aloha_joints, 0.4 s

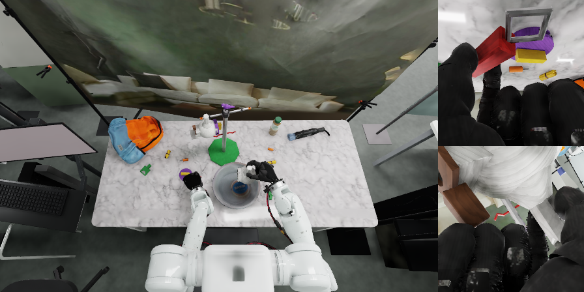R joints -106 -63 83 -118 -31 -5 7, 409 -92 273, 2 94 -34, -100 1 -5, 20, tips -20 -149 180, -16 -170 174, -14 -128 91, -2 -131 77, 6 -133 70. L joints 106 -90 -75 -103 100 32 -19, 430 167 66, 34 -34 -88, 69 72 -1, 13, tips -25 151 193, -11 160 186, -29 126 96, -17 127 82, -2 122 75. Camera 47 55 1313, 43 -1 -90, -1 -100 0
[1.848, -1.568, -1.314, -1.792, 1.749, 0.562, -0.326, 0.13, -0.025, 0.151, 0.193, -0.011, 0.160, 0.186, -0.029, 0.126, 0.096, -0.017, 0.127, 0.082, -0.002, 0.122, 0.075, -1.847, -1.094, 1.446, -2.060, -0.544, -0.088, 0.115, 0.21, -0.020, -0.149, 0.180, -0.016, -0.170, 0.174, -0.014, -0.128, 0.091, -0.002, -0.131, 0.077, 0.006, -0.133, 0.070]

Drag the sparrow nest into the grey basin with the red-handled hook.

[1.858, -1.273, -1.340, -2.108, 1.576, 0.095, -0.544, 0.00, -0.026, 0.151, 0.193, -0.011, 0.160, 0.186, -0.029, 0.126, 0.096, -0.017, 0.127, 0.082, -0.002, 0.122, 0.075, -1.961, -1.096, 1.477, -2.081, -0.548, -0.102, 0.057, 0.00, -0.020, -0.150, 0.180, -0.016, -0.170, 0.174, -0.014, -0.128, 0.091, -0.002, -0.131, 0.077, 0.006, -0.133, 0.070]
